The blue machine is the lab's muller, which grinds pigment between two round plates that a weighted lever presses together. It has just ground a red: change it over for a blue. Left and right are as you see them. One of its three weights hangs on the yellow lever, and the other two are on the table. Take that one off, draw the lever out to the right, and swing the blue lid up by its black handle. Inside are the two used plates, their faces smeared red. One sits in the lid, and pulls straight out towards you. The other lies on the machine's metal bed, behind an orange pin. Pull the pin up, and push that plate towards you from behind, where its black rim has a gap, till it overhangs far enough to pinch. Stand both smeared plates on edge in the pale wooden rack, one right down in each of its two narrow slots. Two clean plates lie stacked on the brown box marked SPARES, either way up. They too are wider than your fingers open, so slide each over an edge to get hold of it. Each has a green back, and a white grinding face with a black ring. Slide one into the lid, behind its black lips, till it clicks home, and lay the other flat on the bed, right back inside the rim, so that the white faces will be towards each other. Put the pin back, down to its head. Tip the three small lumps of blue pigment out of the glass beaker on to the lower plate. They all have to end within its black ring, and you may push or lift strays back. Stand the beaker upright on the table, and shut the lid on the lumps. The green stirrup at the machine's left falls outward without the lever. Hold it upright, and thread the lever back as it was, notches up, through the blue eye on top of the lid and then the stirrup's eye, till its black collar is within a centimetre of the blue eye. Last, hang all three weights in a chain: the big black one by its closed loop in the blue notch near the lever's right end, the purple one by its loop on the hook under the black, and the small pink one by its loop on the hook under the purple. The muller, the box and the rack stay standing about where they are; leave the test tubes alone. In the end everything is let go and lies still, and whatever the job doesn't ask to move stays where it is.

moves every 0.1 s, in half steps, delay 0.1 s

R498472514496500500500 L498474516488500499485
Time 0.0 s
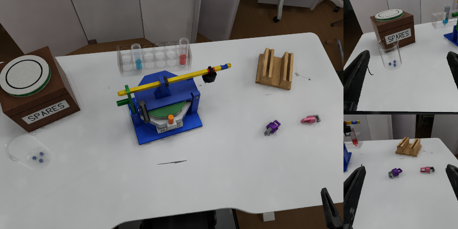C563 R588630273489499599599501511094 L426628253495498600599514505094

R495444530492500499500 L494448532478498497485
R493440539488500499493 L493442545474498497481
R495450542488500499493 L492452549478498497488
R496466534492498499495 L491470539484498498490
R495476526494498499500 L491480529490498499495
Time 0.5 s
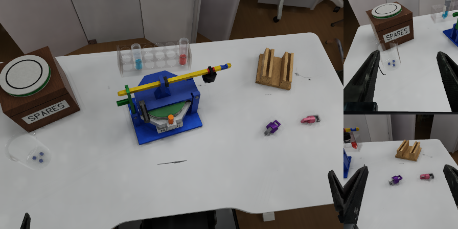C563 R587619280490505599600501510087 L425619261495515599599512503068

R491484521 L495484522494500499494
R496482520 L497486522494500499500
R497484522496500500500 L494482538490500499489
R497484522 L492478551484500498490
R497482528496500500500 L494482586476498495479
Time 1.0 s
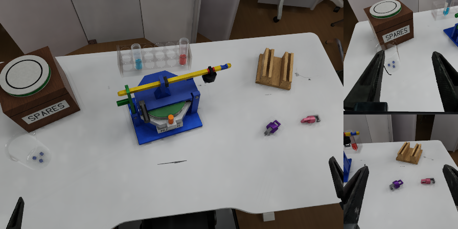C563 R586616285489508599599501511086 L424615268496523597599511502055

R496482532496500500500 L501486611473500493483
R487476557492498499492 L525506628469508490476
R480472580488496499492 L533518631469506488484
R460480602486492498491 L548536626471506491479
R446490613486490500494 L554546623473504493486
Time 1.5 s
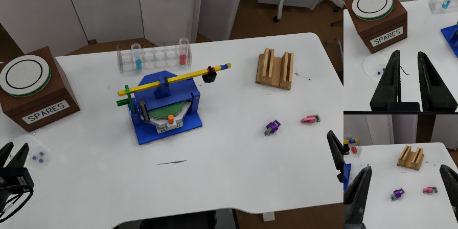C563 R584610298489514598599502511078 L428615294500545589600502499019

R425508610484486498493 L563562612474504497490
R415520605486488498495 L568570605476502499500
R404532593488488499494 L574580591478504499495
R401542587488488497500 L579584584480504500500
R395554574489488495500 L574588571482502502500
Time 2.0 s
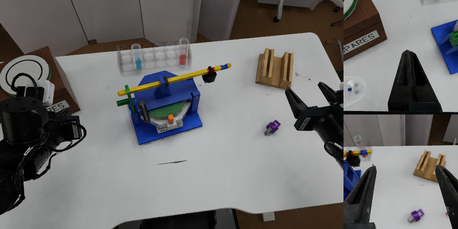C563 R566612323481523595598503519067 L443630319503562578600498497000

R394560566491488495500 L571588563483502504500
R391568554491488495500 L555572545487502505500
R392574546491490495500 L543554531492502503500
R398576532493490495500 L524528517
R406576525493490495500 L513512510
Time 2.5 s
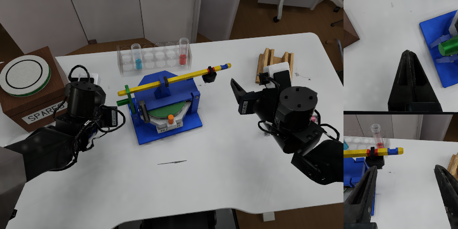C563 R541627337474531592596502526066 L456648330503572570600499496000

R428562516495492495500 L503502506
R446546512496494498500 L502500504
R469524506
R483510504 L502498504
R492502501
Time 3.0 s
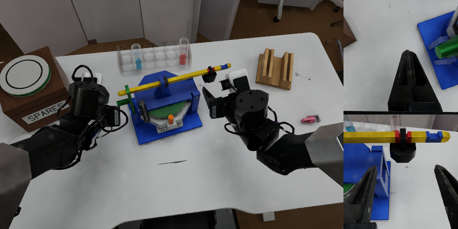C563 R529639340471535589595500531066 L457648330503571570600499496000

R494498501
R496500502
R496500502
hold
hold
hold
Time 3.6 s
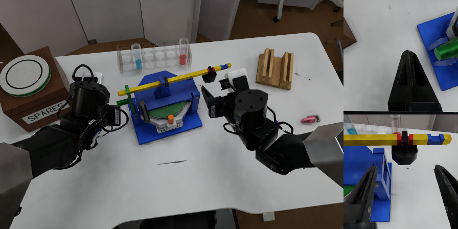C563 R528638340471534589595501531066 L457648331503571570600499496000

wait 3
R495510524500500498491 L512498503
R490520549500502498491 L523496509
R489528557500502500489 L529498509
R490528553500500500493 L525500509
R494516534 L518500504
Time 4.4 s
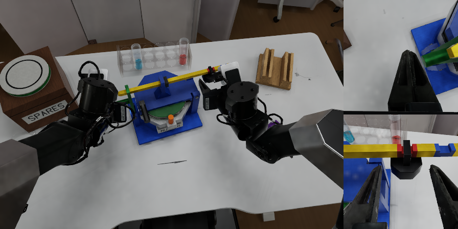C563 R525642348471534590595500530054 L461647333503570571600499497000

R498506518 L510500503
R499500506500500500460 L506500501
R502498504500500500460 L506502499
R502498502500500500462 L504502498
R502498502500500500465 L504502498
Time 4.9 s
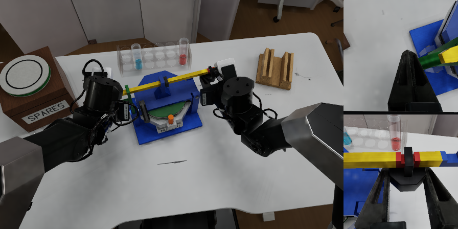C563 R524643352472534590595500530036 L462647333502570571600500498000

R502498502500500500465 L504502498
R502496502500500500465 L504502498
L504502498
L504502498
R496492498 L504502498
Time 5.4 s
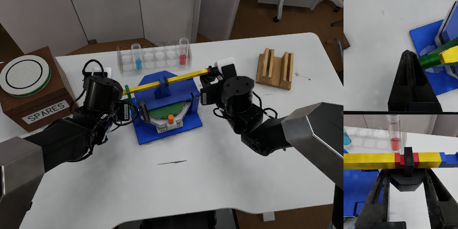C563 R525643352472534590595500530036 L462647333502570571600500498000

R493482495502498502490 L504502498
R493484495 L504502498
R496488498 L504502498
R496488498 L504502498
R496488498 L504502498
R496488498
R496490498
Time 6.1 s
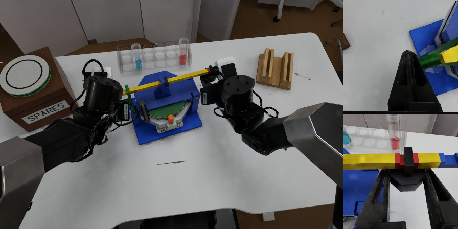C563 R525643352472535589595500530036 L462647333502570571600500498000

R496492498
R498496498
hold
hold
hold
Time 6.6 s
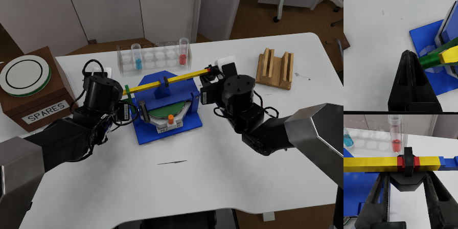C563 R524641352471534590595500531036 L462647333502570571600500498000

hold
R518506502498500498490
R536512506496502496490
R559510515
R570504522
R576504525
R580504525
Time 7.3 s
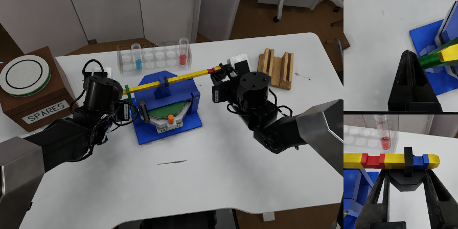C563 R533642354471535589595499532036 L462647333502570571600500498000

R551516496500512500490
R524530467502522500490
R493558425502528498490
R481578401500534498490
R475592388496534496490
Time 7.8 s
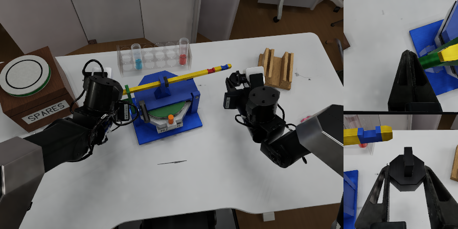C563 R542647347489531594599500512036 L462647333502570571600500498000

R475592386497534494490
R475580400499528494490
R476568415499524494490
R487556442499516494490
R488542464499508494490
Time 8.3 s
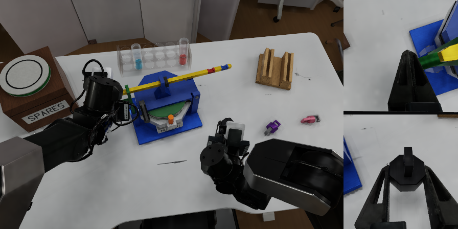C563 R538666323516532593599499483036 L462647333502570571600500498000

R498534484498506496490
R503532494499502494490
R504522500
R504516498
R504506498500502498517
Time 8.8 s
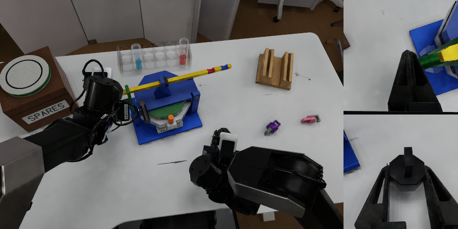C563 R537673320519532593598498481036 L462647333502570571600500498000

R504502500500502498517
R504502500500502498514
R506504499
R506506499
R504504498
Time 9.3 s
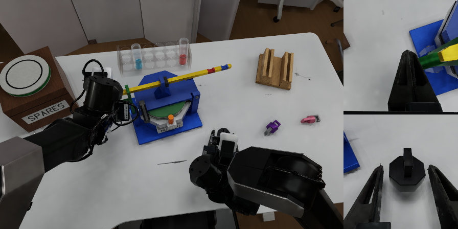C563 R537673320519531593598498480051 L462647333502570571600500498000

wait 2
R498496486
R492490469
R486486462500498500506
R484482466502498500506
R490480469494492497500
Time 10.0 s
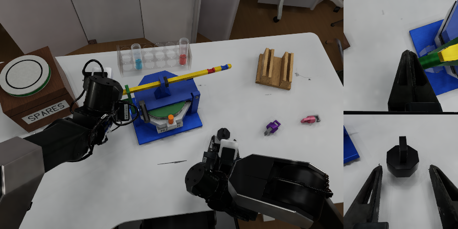C563 R537672315521532593598497479055 L462647333502570571600500498000

R491476471487486494500
R497458477475470489500
R500446482464456484500
R495428493471446487494
R485420504479436488494
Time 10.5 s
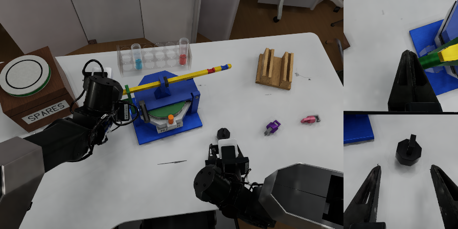C563 R534664309501549587598483508056 L462647333502570571600500498000

R476420517493430489492
R472418529505430491495
R473422539519432492494
R473428545529434493500
R476438552537440494494
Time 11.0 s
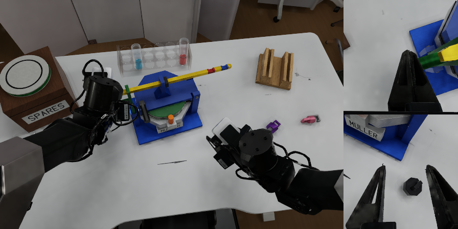C563 R526646313454552572568469566045 L462647333502570571600500498000

R479446556543442493500
R481460558549446494495
R483466560553450494500
R487480559557454493500
R489484559559458495500
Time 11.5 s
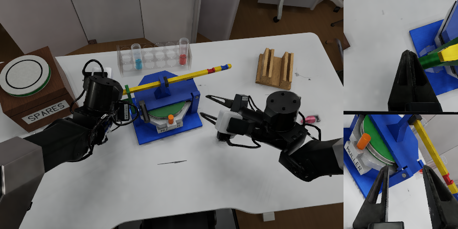C563 R519634324421528555524433570038 L462647333502570571600500498000

R491498557561460495500
R491504559565462494500
R493516556559470495500
R496520550555474496500
R498518538543480497500
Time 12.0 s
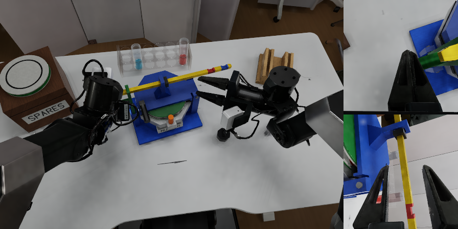C563 R516633337406508534502404526038 L462647333502570571600500498000

R498516530528486499500
R498506516516492500500
R501500510508496501500
hold
hold
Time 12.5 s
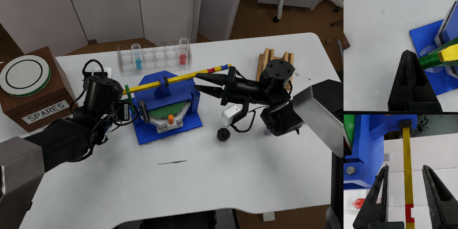C563 R515636341404503526499400509038 L462647333502570571600500498000

hold
hold
R475500503502500500493
R449500508502500500493
R437500507500500500491
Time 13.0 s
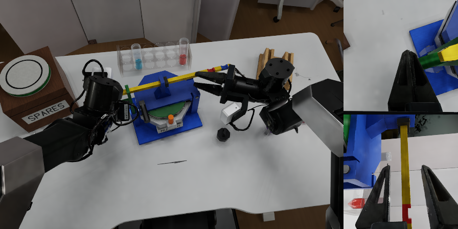C563 R513635343404502527500400507033 L462647333502570571600500498000

R443500505500500500494
R465498504
R482500502
R492500501498500500474
R496502500498500500474
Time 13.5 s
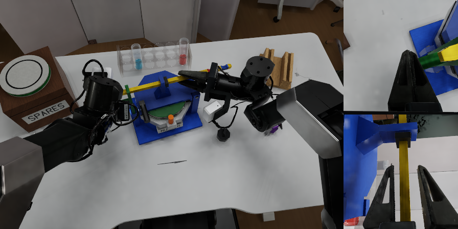C563 R504635344404502527500400506019 L462647333502570571600500498000

R496500500500500500488
R496500500500500500491
R496500498500500500491
R498500498500500500491
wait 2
R519500506
R541500513498502500491
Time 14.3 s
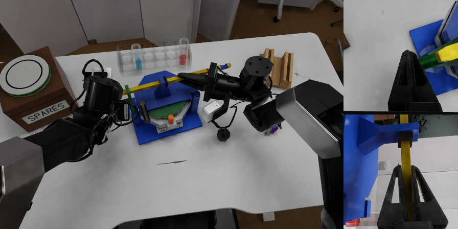C563 R504635344404502527499400507010 L462647333502570571600500498000

R566500522
R583502528
R589500531 L481514492
R591496533 L459528485
R589496531 L444538481
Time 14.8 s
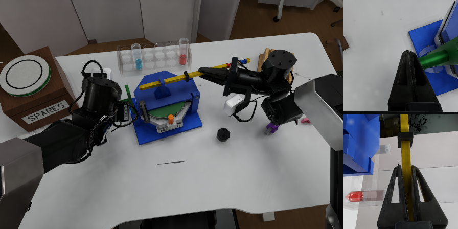C563 R520636349404503526499400508010 L462648333504570571600499495000

R591500531 L427534483498492504500
R586496506490510503491 L445500455506482487514
R585490482477516505491 L473470422514476467509
R571498462461522509491 L509452404522472450518
R561506461450528512491 L534456403523468440513
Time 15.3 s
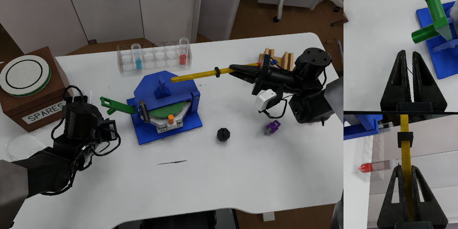C563 R540636350406504533503402521010 L456651321511567574598480503012

R552526470446532514491 L555466428521468438522
R549534480446532514491 L566470455523470438515
R544540487446530512491 L573470493523472444511
R543540493446530512491 L573476513518474452505
R540542499446532514491 L556482525514480465500
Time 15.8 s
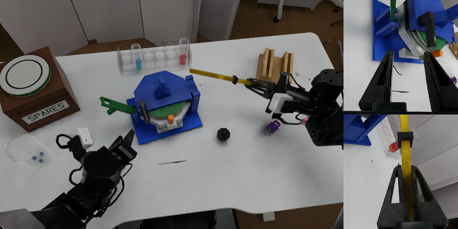C563 R551644345417515553525425562010 L474643309522543588569429517038

R540546505446532514491 L539482527511486475500
R537552510446530512491 L514488522508488487500
R536554516446530512491 L498488516507490495500
R531558526446530514491 L487492511504490496500
R530560536446530514491 L485492508502490498500
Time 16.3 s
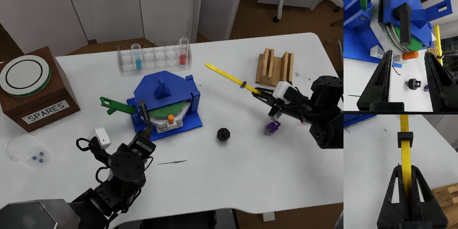C563 R560658347430536562553468579010 L484641312523534591556419517039

R519564545454526511491 L483492508502492500500
R510562554463520508491 L483492508502492500500
R501552542477512505491 L481492508502492500500
R498540530488506503491 L487494507
R500532514496502502491 L489496505
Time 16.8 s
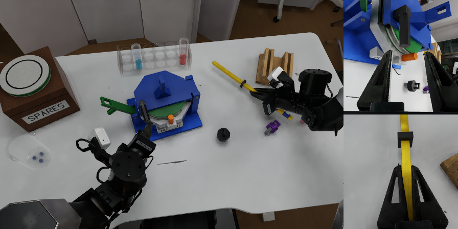C563 R563673356438552559568499573010 L483641312521534592555418517039

R501524506 L494496503
R502516502 L496498502
R502510500
R502504498500502502519
R502500498498502502519
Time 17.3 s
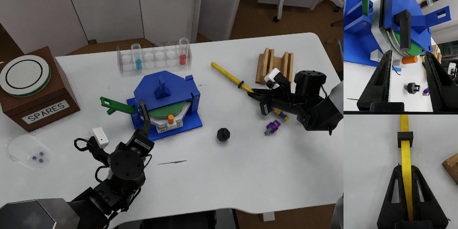C563 R563677358438552559569499573011 L482640313520534592555418518039

R502500498498500500514
hold
hold
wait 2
R511476493 L501508524500500500494
R518454486 L502516549500500500494
